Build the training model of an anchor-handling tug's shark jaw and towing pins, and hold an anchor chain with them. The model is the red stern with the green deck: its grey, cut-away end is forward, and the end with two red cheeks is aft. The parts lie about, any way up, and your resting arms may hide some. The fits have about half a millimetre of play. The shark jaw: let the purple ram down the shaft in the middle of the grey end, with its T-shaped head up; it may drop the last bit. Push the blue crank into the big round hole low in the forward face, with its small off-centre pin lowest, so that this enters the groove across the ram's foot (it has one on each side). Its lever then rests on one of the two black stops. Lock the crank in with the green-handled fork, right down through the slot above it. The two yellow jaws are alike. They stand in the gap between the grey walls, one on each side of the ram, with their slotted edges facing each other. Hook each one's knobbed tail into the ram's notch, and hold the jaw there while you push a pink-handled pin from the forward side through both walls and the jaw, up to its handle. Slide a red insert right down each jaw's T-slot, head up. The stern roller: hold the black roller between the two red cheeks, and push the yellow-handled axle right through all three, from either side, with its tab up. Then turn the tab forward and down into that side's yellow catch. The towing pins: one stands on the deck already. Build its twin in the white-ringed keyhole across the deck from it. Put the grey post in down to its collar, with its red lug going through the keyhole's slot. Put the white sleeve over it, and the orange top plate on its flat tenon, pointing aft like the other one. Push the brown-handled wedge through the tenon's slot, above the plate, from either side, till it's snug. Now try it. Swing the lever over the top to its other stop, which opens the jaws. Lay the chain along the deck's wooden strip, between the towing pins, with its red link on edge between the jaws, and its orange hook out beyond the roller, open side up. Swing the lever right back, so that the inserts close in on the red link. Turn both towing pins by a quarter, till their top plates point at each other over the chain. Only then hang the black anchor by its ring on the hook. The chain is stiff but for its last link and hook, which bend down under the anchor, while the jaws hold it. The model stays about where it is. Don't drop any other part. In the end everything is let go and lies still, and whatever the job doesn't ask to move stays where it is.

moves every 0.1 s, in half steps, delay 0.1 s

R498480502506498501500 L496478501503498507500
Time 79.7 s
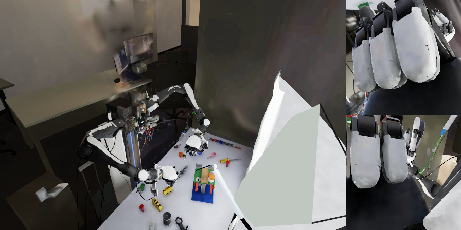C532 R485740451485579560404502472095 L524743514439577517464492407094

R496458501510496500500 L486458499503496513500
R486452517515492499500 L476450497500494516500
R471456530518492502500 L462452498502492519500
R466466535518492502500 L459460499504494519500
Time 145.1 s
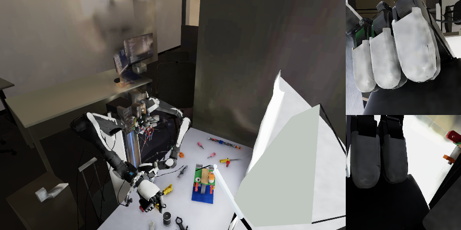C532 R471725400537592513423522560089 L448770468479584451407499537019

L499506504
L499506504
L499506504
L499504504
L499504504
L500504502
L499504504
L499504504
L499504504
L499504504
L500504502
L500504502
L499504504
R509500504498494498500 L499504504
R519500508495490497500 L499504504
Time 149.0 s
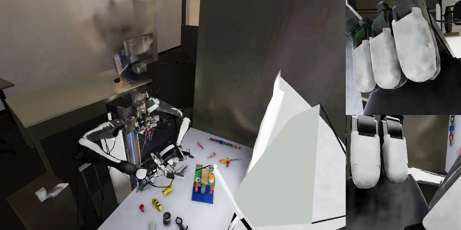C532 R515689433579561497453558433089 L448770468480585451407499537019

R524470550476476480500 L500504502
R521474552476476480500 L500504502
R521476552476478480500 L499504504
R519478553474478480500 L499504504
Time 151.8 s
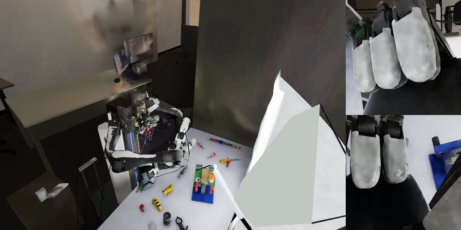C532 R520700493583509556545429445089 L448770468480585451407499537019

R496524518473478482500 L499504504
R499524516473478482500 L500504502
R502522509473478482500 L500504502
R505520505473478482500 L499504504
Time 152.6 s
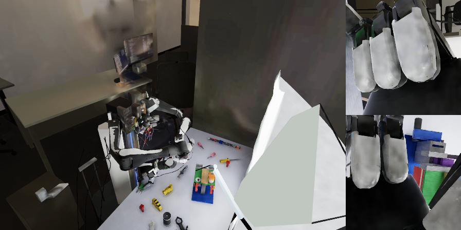C532 R521709495568515571534407487089 L448770468480585451407499537019

R505498503495496495500 L505466497499488512490
R503496503 L504454493497484524490
R502496502 L508434481494480527490
L510420474492478527490
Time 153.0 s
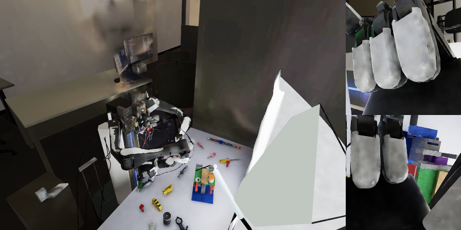C532 R522710494567516572532406491089 L448766468476583450405491530019

L509428475491482523490
L511426478493484521490
L515416477493482521490
L516410475491480521490
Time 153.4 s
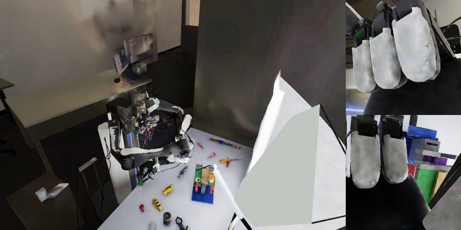C532 R522709495567516573532406491089 L448755465471578445404478519019

L517410477489482520490
L521410480491482521490
L520414482492482519490
L518436485493486513490
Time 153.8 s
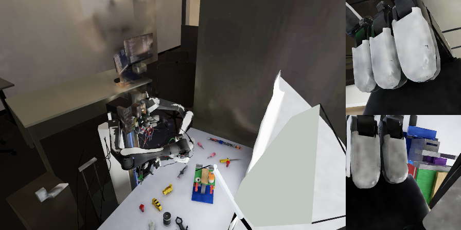C532 R522709495567516573532406491089 L450741463467572439406466510019

L515446489494490509490
L517446487494490509490
L517444487494490509490
L515452489494492509490
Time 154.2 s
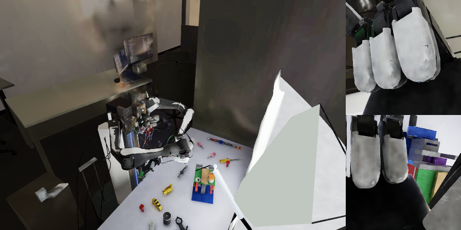C532 R522709495567516573532406491089 L452734462467570436408461504019

L512458490492492507490
L510462490493492505490
L510464490495494505490
L512466490495494505490
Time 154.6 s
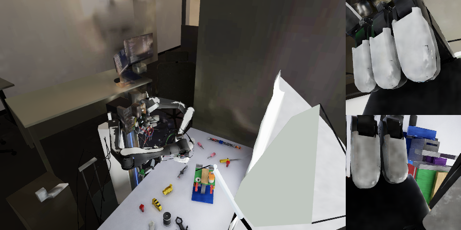C532 R522709495567516573532406491089 L453729461467568435409458502019

L512466490495494505490
L510466490495494505490
L508470490493496505490
L508476492493496503490
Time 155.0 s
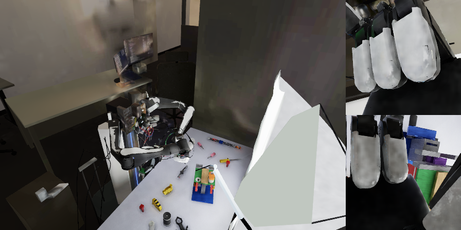C532 R522709495567516573532406491089 L453727461467567434410456500019

L508480492
L508482493
L506482493
L506482493
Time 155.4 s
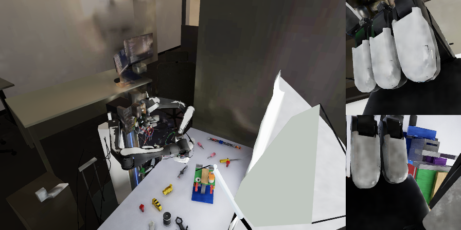C532 R522709495567516573532406491089 L454726461467567433410456500019

L505486495
L503492497
L502496498
hold
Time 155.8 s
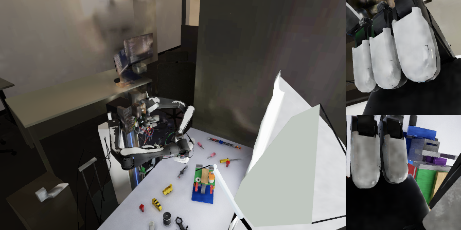C532 R522709495567516573532406491089 L454724460468565432411455500019

hold
L509470498499494506490
L515442497497488514490
L520426500497486516490
L521428505499484516490
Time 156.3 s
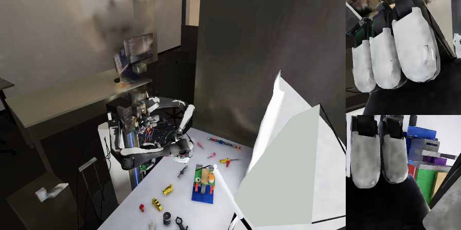C532 R522709495567516573532406491089 L456719459468563429413451497019

L525428506499484514490
L525430508499484514490
L526430510497482514490
L528432512499482516490
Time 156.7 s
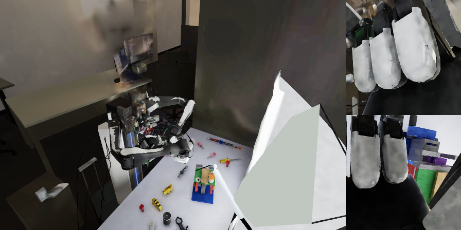C532 R522709495567516573532406491089 L460704460469558425419442489019

L528432512499484516490
L530432513497484514490
L531432515497482514490
L533432517497482516490
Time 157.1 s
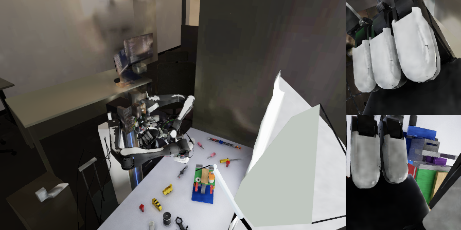C532 R522709495567516573532406491089 L466689462473552419429433481019

L535436518497482516490
L539436519497482516490
L539438519497482516490
L545440520495480515490
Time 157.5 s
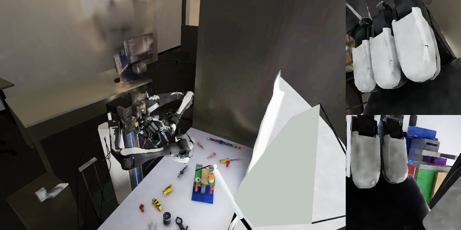C532 R522709495567516573532406491089 L472676465477547415439425475019

L547444520494478517490
L547448520494480517490
L549452519496482520490
L557454519494478519490
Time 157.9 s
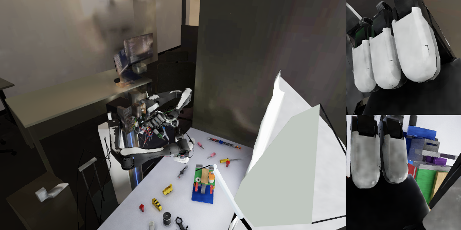C532 R522709495567516573532406491089 L480666468484542411451418471019

L554462516495480515490
L554468516494482517490
L562468516494478517490
L556472514495480515490
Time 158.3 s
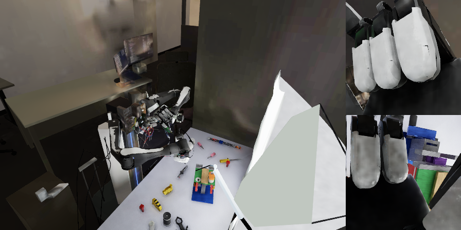C532 R522709495567516573532406491089 L490658471491537407465412468019

L557478512494482517490
L565484512496482520490
L565486512496482518490
L569488513496480518490
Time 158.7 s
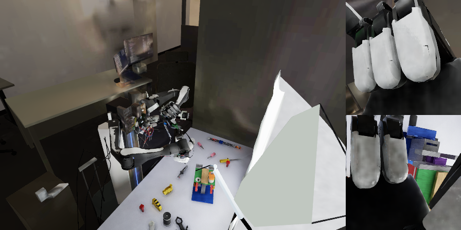C532 R522709495567516573532406491089 L503653474500533405482407468019

L573494512495480521490
L565496510496482520490
L568502509498482518490
L572506510498482520490
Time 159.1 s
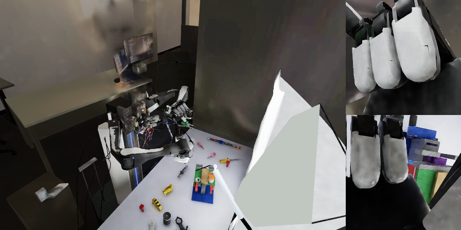C532 R522709495567516573532406491089 L515652476508531405498405469019

L566508508498484520490
L566514508498484520490
L569520505499484524490
L559520503500486520490
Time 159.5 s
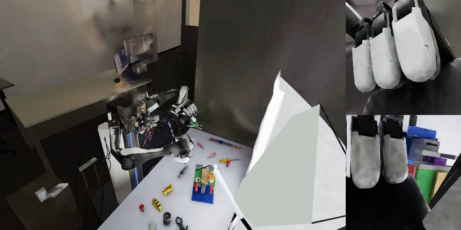C532 R522709495567516573532406491089 L528654477513531406515406471019

L555528502502486521490
L555536502503488523490
L551536501503490523490
L553542501503488523490
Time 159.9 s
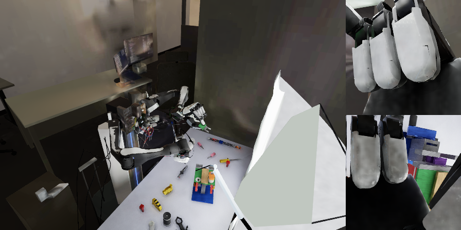C532 R522709495567516573532406491089 L539660478517534408532409472019

L551550501503488525490
L543546499504490521490
L539552498505490522490
L537560498507490526490
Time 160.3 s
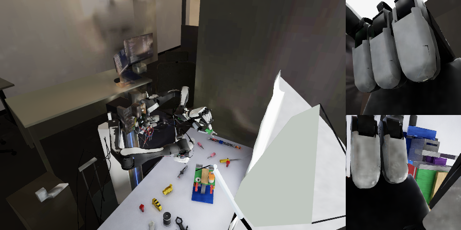C532 R522709495567516573532406491089 L549668479519539410548416474019

L531556497505492524490
L525558497505492524490
L523566499507492526490
L519562498507494524490
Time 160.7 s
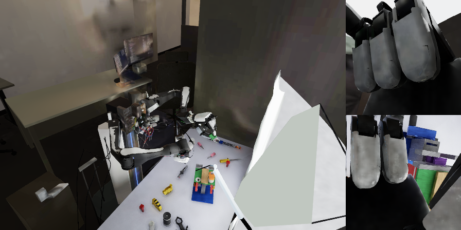C532 R522709495567516573532406491089 L554679479517545412563427475018

L515562499507494524490
L513570499507494526490
L509564498507496524490
L504566501507496524490
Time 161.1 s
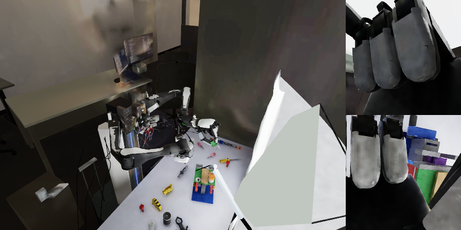C532 R522709495567516573532406491089 L557692479512551415576440475018

L500570502507496526490
L498566502507496524490
L493564503509496524490
L489570504509496526490
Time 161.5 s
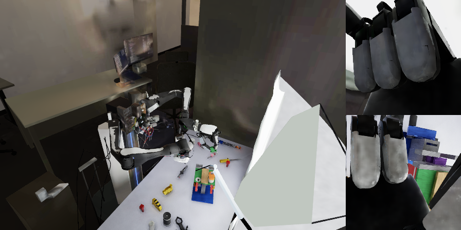C532 R522709495567516573532406491089 L557704480506556418586455475018

L489560504507496524490
L487560505509496526490
L484560507509496526490
L486550507505496522490
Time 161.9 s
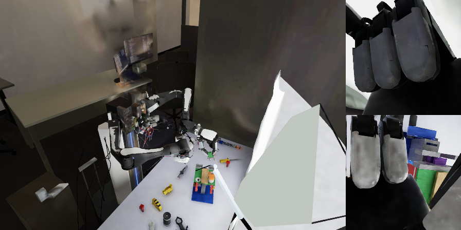C532 R522709495567516573532406491089 L555715481498561421593472476018

L487542505505496522490
L489536506505496522490
L489532504506496520490
L493520503503498513490
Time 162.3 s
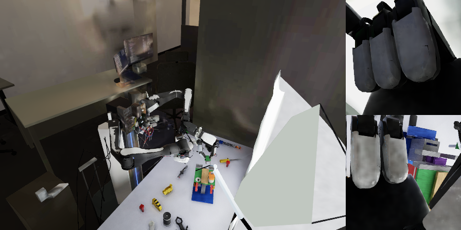C532 R522709495567516573532406491089 L552724483491563423597488479018

L494516501503496515490
L496514501504496517490
L498510500503496515490
L498510498500498508490
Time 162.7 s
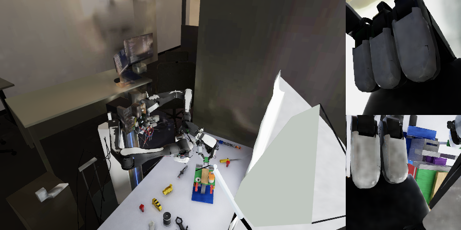C532 R522709495567516573532406491089 L551727484486564425598498481018

L500514500
L500512500
L500512500
L502510498
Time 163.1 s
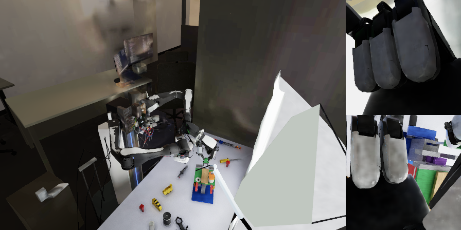C532 R522709495567516573532406491089 L551729484485564425598501481018

L500508498
L500506498
hold
hold
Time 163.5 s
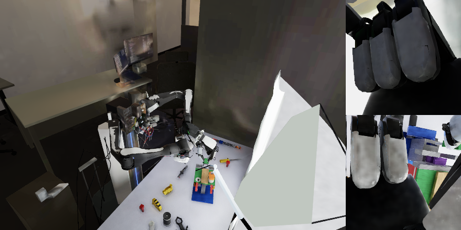C532 R522709495567516573532406491089 L551730483485564425598501481018

hold
hold
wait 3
L502508500
L504516501498500502490
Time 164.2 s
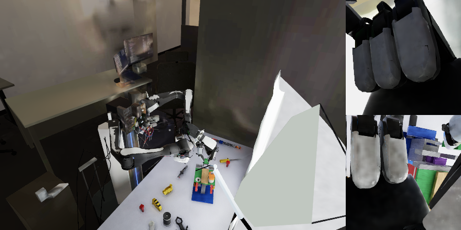C532 R522709495567516573532406491089 L551730483485564425598501481018

L503522503
L502520502500502502490
L500512502
L500510500
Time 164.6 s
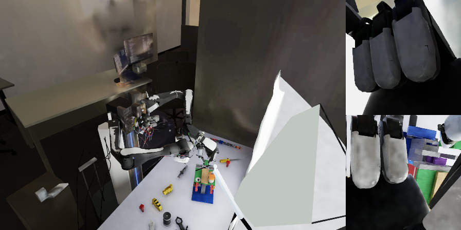C532 R522709495567516573532406491089 L551734484484563424598502481018

L502512500500500502490
L500514500
L500512500
L498510500
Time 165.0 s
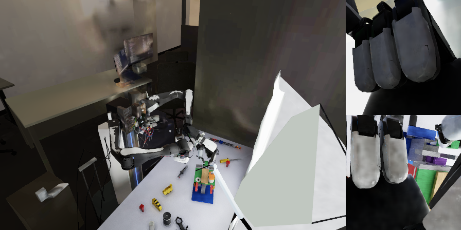C532 R522709495567516573532406491089 L551736484483562424598503481018

L498508500
L498506500
hold
hold
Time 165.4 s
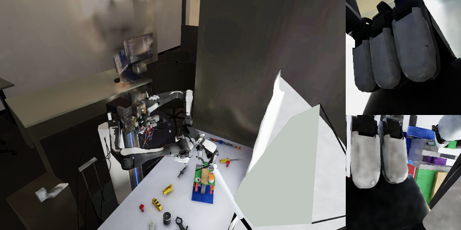C532 R522709495567516573532406491089 L551737484483563424598503481018

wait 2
L500502500
L500504500
L500506500
L500508498
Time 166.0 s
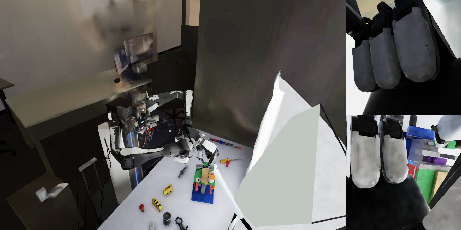C532 R522709495567516573532406491089 L551738484483563424598503481018

L500508500
L500508500502502500490
L500508500
L500508500
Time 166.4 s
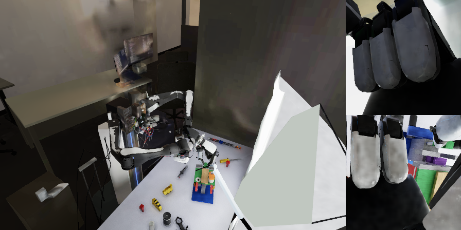C532 R522709495567516573532406491089 L551739483483563424598503480018

L500510500
L500512500
L502512502
L502512502
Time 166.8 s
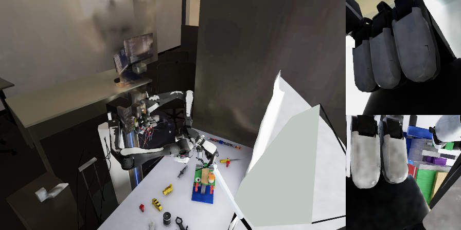C532 R522709495567516573532406491089 L551739483483562424598502480018

L501512504
L501512504
L501512504
L501510504
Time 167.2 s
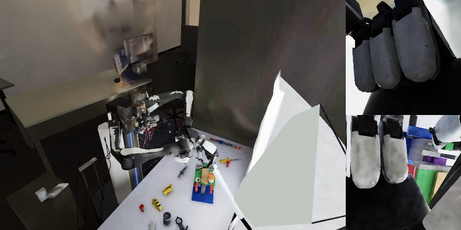C532 R522709495567516573532406491089 L551739483483562424598502479018

L501512504
L501510504
L501510504
L501512504
L501512504
L501510504
L501510504
L503506505
L503502505
L503500505
L502496502
L500496500
L500494500
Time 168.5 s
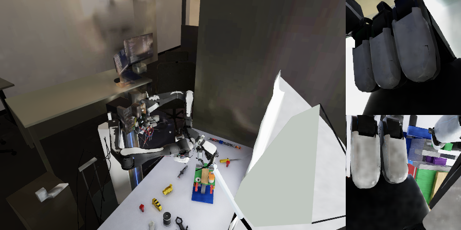C532 R522709495567516573532406491089 L551739483482563424598503479018

L505496503
L509500506
L505500507
L502500511
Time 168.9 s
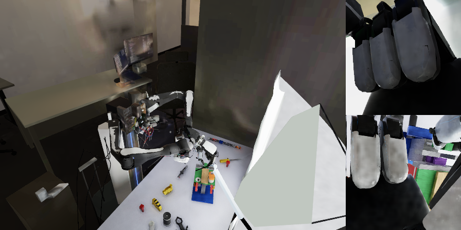C532 R522709495567516573532406491089 L551739483481563424598504479018

L496500507
L495500503
L500500502
L502500500
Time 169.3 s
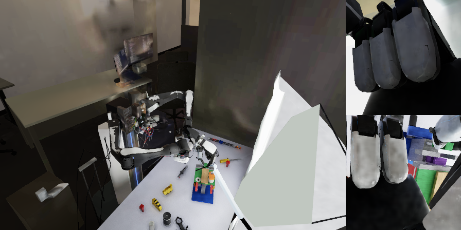C532 R522709495567516573532406491089 L551739483482562424598503479018

L504502501
L502504502
L500506502
L502508502
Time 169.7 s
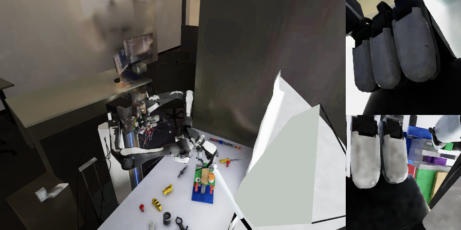C532 R522709495567516573532406491089 L551739483482562424598503479018

L502510502
L502510502
L502506502
L501504504
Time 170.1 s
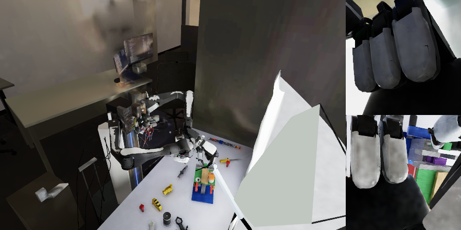C532 R522709495567516573532406491089 L551740483482562424598503480018

L502502502
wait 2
L500506502
L500508502
L502510502
L500510502
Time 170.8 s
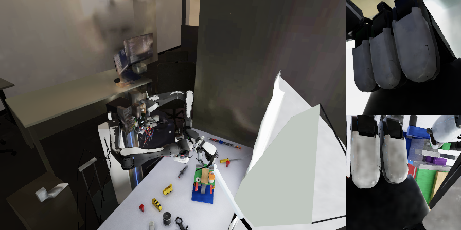C532 R522709495567516573532406491089 L551741483482562424598503479018

L500510502
L502510502
L502508502
L502506502
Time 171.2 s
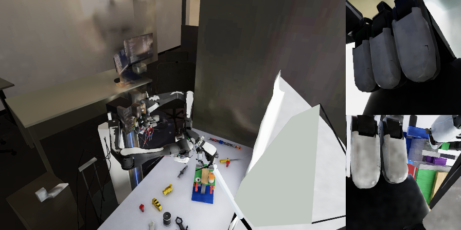C532 R522709495567516573532406491089 L551742483482562424598503480018

L500504502
L502504502
L502504502
L500504502
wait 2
L500508502
L500514502
L500514502
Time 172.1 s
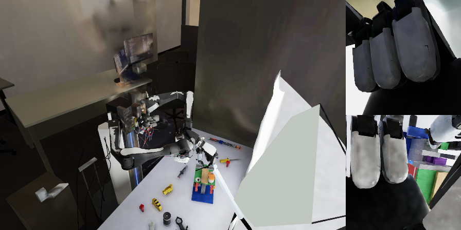C532 R522709495567516573532406491089 L551743483482562424598503480018

L500516502
L502518502
L502520502
L502520502
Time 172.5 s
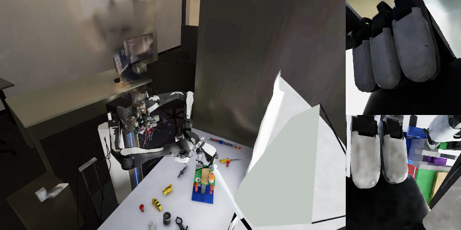C532 R522709495567516573532406491089 L551744483483562423598502479018

L500518502
L499518504
L499516504
L499516504
